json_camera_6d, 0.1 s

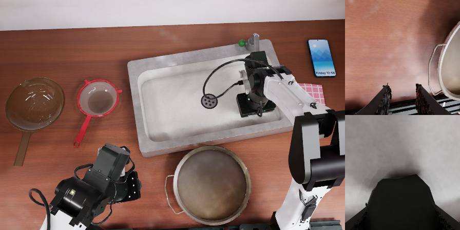R 255 -15 940, 10 30 95, 98 -21 -3, 47. L -102 187 764, 33 16 93, 93 -24 -29, 21. Camera 909, -1 -38 -93
{"right": {"position": [0.255, -0.015, 0.940], "rotation": [-0.187, -0.931, 0.313, 0.978, -0.207, -0.033], "gripper": 0.047}, "left": {"position": [-0.102, 0.187, 0.764], "rotation": [-0.176, -0.959, 0.222, 0.928, -0.237, -0.287], "gripper": 0.021}}

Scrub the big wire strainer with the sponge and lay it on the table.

{"right": {"position": [0.202, 0.004, 0.938], "rotation": [-0.243, -0.908, 0.340, 0.969, -0.245, 0.038], "gripper": 0.006}, "left": {"position": [-0.135, 0.159, 0.755], "rotation": [-0.174, -0.983, 0.055, 0.967, -0.181, -0.182], "gripper": 0.022}}
